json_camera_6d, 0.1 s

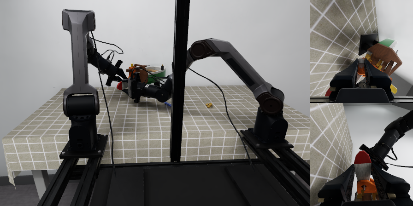R -146 -85 958, -85 -22 47, 2 -92 -39, 42. L -154 -115 1018, 66 47 59, 38 -88 29, 15. Camera 375, 0 -93 -37
{"right": {"position": [-0.146, -0.085, 0.958], "rotation": [-0.519, 0.321, -0.792, 0.020, -0.922, -0.387], "gripper": 0.042}, "left": {"position": [-0.154, -0.115, 1.018], "rotation": [-0.655, -0.034, 0.755, 0.376, -0.881, 0.286], "gripper": 0.015}}

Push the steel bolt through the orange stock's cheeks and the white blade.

{"right": {"position": [-0.146, -0.085, 0.958], "rotation": [-0.519, 0.321, -0.792, 0.020, -0.922, -0.387], "gripper": 0.038}, "left": {"position": [-0.150, -0.115, 1.015], "rotation": [-0.649, -0.037, 0.760, 0.385, -0.877, 0.286], "gripper": 0.010}}
